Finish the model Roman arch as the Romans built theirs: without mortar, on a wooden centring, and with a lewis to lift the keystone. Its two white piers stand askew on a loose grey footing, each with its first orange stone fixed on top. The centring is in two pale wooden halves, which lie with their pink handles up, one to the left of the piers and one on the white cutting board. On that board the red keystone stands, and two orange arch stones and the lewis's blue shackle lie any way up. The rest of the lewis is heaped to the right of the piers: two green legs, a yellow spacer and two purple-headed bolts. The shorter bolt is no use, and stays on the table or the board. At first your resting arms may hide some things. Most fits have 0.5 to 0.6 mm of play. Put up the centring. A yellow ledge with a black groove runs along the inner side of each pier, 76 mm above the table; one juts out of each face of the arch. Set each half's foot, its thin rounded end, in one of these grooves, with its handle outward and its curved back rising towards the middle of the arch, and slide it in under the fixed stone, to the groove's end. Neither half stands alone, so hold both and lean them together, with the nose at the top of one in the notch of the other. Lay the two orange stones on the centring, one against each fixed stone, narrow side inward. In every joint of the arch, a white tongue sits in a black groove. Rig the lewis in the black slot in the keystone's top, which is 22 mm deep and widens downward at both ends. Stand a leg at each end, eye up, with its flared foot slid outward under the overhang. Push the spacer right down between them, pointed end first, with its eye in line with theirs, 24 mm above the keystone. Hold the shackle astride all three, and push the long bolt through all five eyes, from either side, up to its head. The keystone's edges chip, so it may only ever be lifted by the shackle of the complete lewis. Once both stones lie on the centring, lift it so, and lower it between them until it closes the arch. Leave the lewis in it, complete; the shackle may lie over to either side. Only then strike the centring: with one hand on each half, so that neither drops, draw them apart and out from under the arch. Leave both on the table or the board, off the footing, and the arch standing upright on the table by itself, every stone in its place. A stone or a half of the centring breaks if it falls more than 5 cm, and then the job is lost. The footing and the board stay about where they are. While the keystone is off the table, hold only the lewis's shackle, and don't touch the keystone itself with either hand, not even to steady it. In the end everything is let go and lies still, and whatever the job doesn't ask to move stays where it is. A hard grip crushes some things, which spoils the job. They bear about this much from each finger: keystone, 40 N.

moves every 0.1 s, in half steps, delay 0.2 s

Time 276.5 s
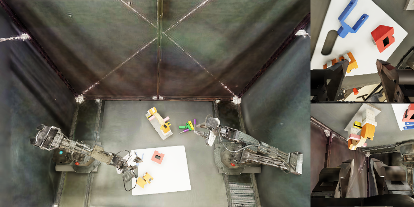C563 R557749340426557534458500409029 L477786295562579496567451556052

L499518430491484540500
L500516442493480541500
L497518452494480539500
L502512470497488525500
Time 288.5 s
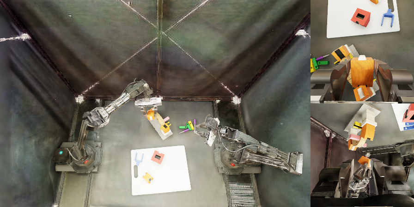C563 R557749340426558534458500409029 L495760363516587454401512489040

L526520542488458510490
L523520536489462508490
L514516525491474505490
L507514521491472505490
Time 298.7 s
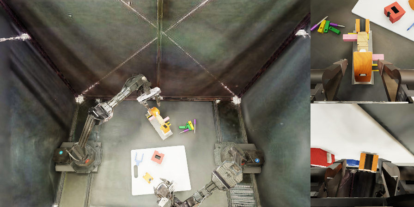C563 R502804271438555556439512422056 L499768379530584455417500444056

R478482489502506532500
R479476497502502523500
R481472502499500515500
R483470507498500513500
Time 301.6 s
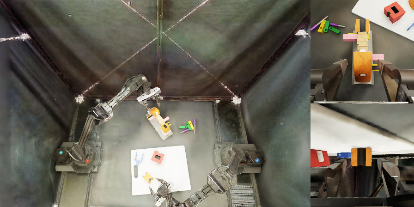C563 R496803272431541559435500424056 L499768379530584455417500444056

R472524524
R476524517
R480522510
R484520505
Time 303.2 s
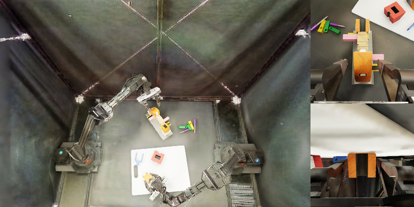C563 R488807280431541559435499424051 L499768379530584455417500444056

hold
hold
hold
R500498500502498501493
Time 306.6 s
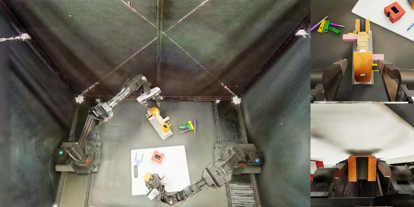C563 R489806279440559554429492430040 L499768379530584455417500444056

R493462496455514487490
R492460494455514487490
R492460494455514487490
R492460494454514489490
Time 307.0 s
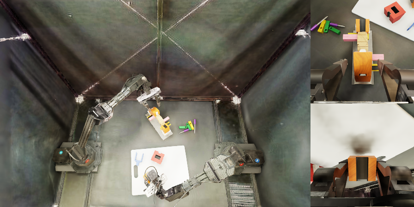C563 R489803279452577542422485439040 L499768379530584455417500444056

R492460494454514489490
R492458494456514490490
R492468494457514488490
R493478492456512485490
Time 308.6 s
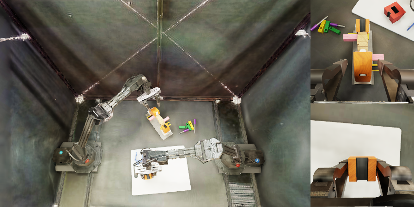C563 R489797278496590457401490489040 L499768379530584455417500444056

R497510496461514485490
R497510496464512487490
R497508496477508493490
R495508497487504498490
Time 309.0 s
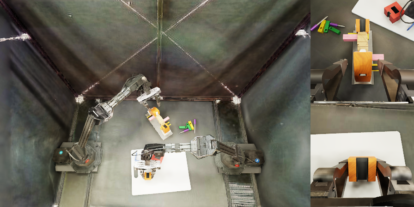C563 R490799278501578437400500499040 L499768379530584455417500444056

R493510496495502502490
R495514497
R494512499
R494510499
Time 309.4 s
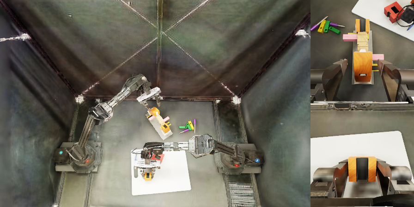C563 R489801278501575434400502500040 L499768379530584455417500444056

R494512499
R493508496
R495504497
R494502499
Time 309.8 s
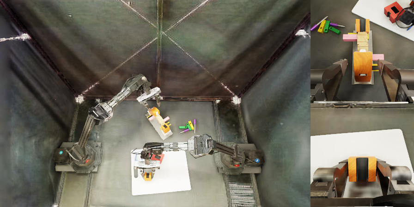C563 R489803278501575434400502500040 L499768379530584455417500444056

R496504500
R494504499
R494504499
R496504498
R498504499
hold
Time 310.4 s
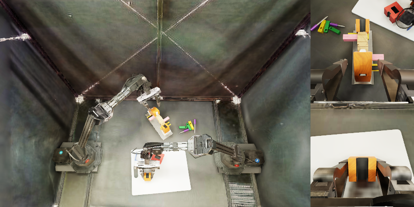C563 R489803278500574433400501500040 L499768379530584455417500444056

R500504500
hold
hold
R501504503
hold
R501504503
hold
hold
hold
hold
R503504499
hold
hold
hold
hold
hold
R501504498
R501504498
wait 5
R499502502500500500514
R499502502500500500509
R502502501500500500507
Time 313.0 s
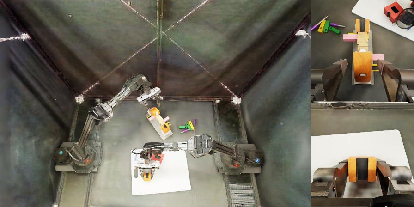C563 R488803278500574433400500501040 L499768379530584455417500444056

R502490496
R501488498
R501490498
R499488497499500502509
R501490498499500502509
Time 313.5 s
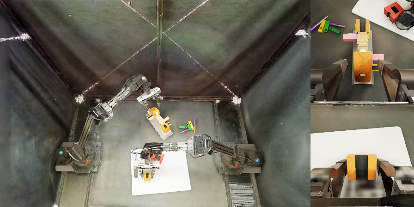C563 R488805278500575433400501501048 L499768379530584455417500444056

R500490500499500502505
R499492502
R498492499
R498494499
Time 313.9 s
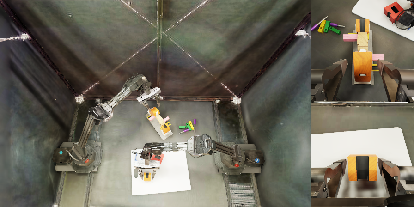C563 R489804278500574433400501501056 L499768379530584455417500444056

R493476510500500504500
R490456520501500507500
R490444533501500507500
R492446543
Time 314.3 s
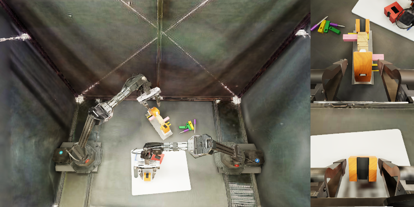C563 R489801278500574433400499500056 L499768379530584455417500444056

R500460545513492509500
R507468541524484514500
R510468538533478519500
R515464538534476521500
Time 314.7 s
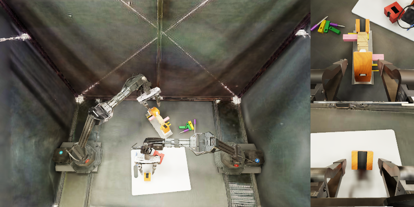C563 R489794285499578438400495496056 L499768379530584455417500444056

R522462542534474521500
R532464544533474519500
R540464551533476519500 L495486487507496504500
R546466556533476519500 L490472471514490507500
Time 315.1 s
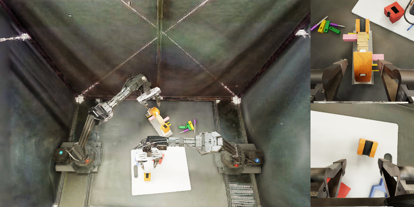C563 R492787293496589454404485478056 L499768379530584455417500444056

R532480540523484511500 L492472471514492507500
R531486537520486510500 L494484448509498509500
R539488539520486510500 L491500431507502512500
R544482546522486513500 L489502423507504512500
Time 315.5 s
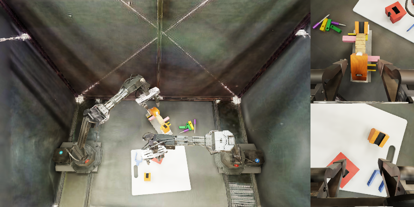C563 R498781299492594466409480465056 L498763375529588463420501440056

R549484551522486513500 L490504415508506511500
R553488555523486511500 L490510412507508512500
R556490554523486511500 L488514416505510512500
R537498538516492508500 L492514445503506508500
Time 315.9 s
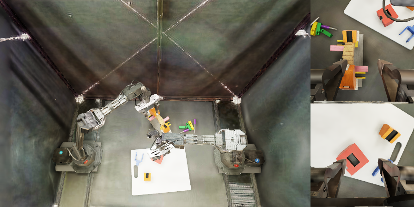C563 R507776305487596476415477453056 L496762362523591467418500442056

R541500538516492508500 L492518445503508508500
R552502543519488507500 L489520437505508509500
R565498550522486509500 L489520419506512510500
R542504536515492505500 L494518439505510509500
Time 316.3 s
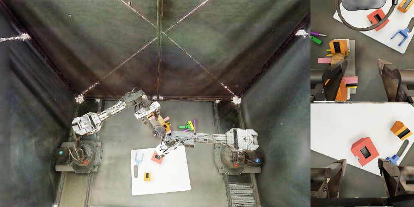C563 R515773311482597485420477445056 L495762351518593469416498446056

R545508535515492505500 L492520443503510508500
R555510538519488507500 L490524439505512507500
R567506546522486509500 L490526426506514510500
R545510535515492505500 L494524439505512509500
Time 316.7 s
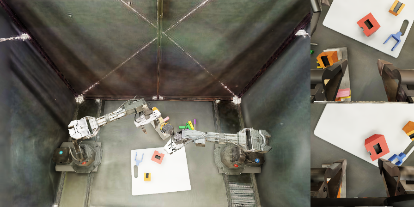C563 R526771318476597495427478435056 L494764339513595471412497452056

R548512535515492505500 L493524441505512507500
R557514539519488507500 L490528439505514507500
R568512542522486509500 L490530426507516508500
R544514533516492503500 L492526443505514507500
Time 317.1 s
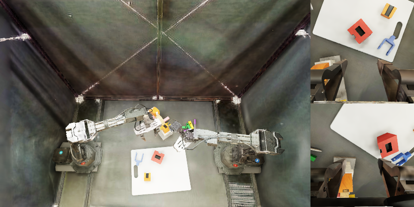C563 R536769323469595502434480428056 L493766327508596474409496459056

R543516530514490503500 L492528445506514505500
R551518532518488504500 L490532439508514506500
R560514541521486508500 L488534425510518507500
R538516527514492503500 L492528443506516505500
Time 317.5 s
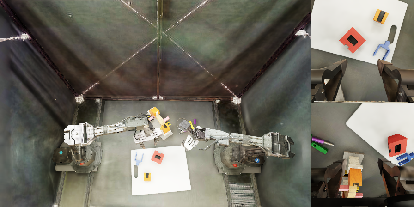C563 R546768328462592510441484421056 L492768316505597477406497467056

R532516525514492503500 L492534447505514507500
R535516524516488503500 L491542446507514508500
R540514531520488505500 L489550432511518510500
R530516526514492503500 L490546444509516509500
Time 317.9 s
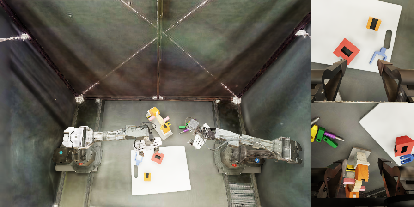C563 R554767332455588516448489415056 L491771306502598480403497475056

R521520521513492502500 L492548445510516507500
R520522519514488503500 L491554442510516507500
R523520522516486503500 L490558430512520508500
R514520518509492500500 L490548448510516507500
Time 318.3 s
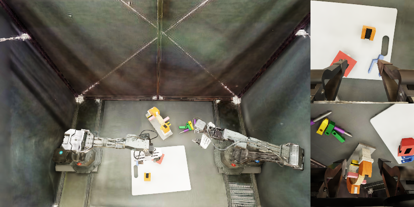C563 R560767335448583522455495411056 L490775295500599486401498485056

R504520511 L489552459511512505500
R497520505499502493500 L492556467513510506500
R496520505499502493500 L493556463513510506500
R494520504499500493500 L491552464513512506500
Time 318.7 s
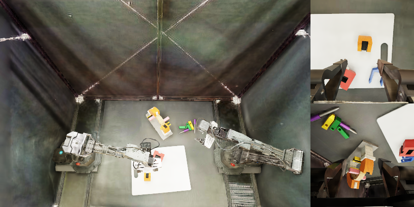C563 R563767337445580524458499409056 L490779286499600491400499493056

R495520502496500494500 L491548473511510505500
R497516501496500494500 L492542485509506504500
R499510502 L494542495506504505500
R499506502 L493544501506502505500
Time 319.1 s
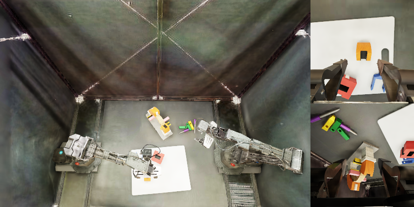C563 R562769337447581524458499409056 L489783279500600495400500499056

L495544502507502504500
L493544501507502504500
L493544496506502505500
L492540498505502504500
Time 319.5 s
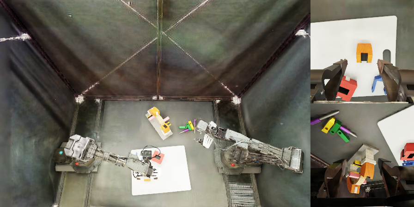C563 R562770337448582523458499409056 L489786279501600497400501499056

L491536500504502506500
L492530503504502506500
L492526503505502507500
L489528504505502507500
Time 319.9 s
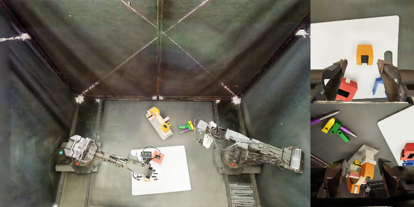C563 R562770337448582523458499409056 L489788279502600498400502500056

L493526501504502506500
L493518501
L496512503
L497506501
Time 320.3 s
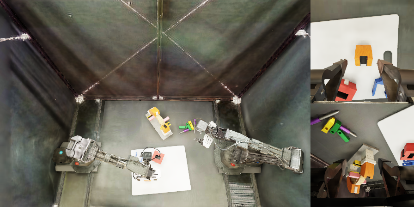C563 R562770337448582524458499409056 L489790279500600499400500500056

L500504500
hold
hold
hold
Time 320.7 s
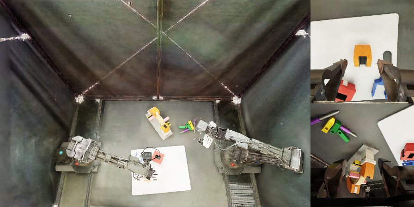C563 R562770337448582524458499409056 L488791279499600500400499500056

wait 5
L499518502
L496534503
L496546503
L497542501
L500534500
L499528502
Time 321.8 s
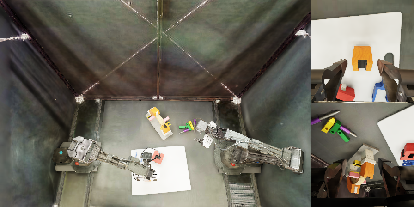C563 R562770337448582524458499409056 L488798279499600500400499500056

L499518502
L500516500
L498518499
L499520502
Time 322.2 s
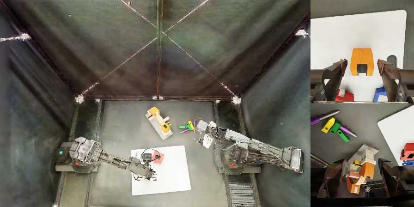C563 R562770337448582524458499409056 L488801279499600500400499500056

L499518502
L500516500
L497510501500498500495
L497504501500498500495
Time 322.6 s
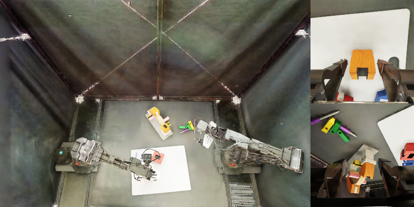C563 R562770337448582524458499409056 L488804279499600500400499500056

hold
hold
hold
hold
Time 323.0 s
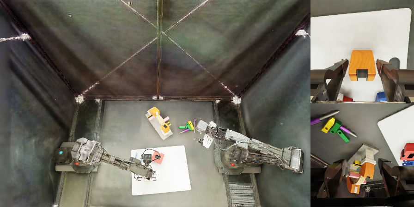C563 R562770337448582524458499409056 L488805279499600500400499500052

L500500500500500500495
L500500500500500500495
hold
hold
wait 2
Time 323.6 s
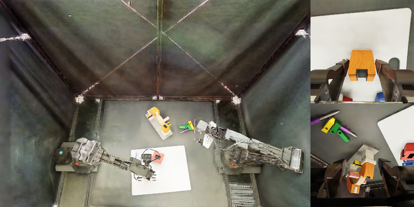C563 R562770337448582524458499409056 L488805279499600500400499500048

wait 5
L502500501500500500460
L500500500500500500460
L500498500500500500461
L502498501500500500461
L502498501500500500461
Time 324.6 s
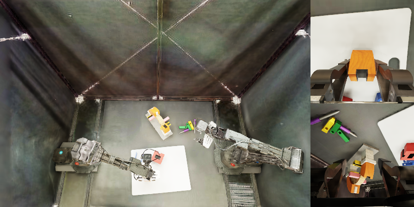C563 R562770337448582524458499409056 L488805279499600500400499500040

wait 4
L506470510491492496490
L512438521482486491490
L527410553478480487490
L535406582478476487490
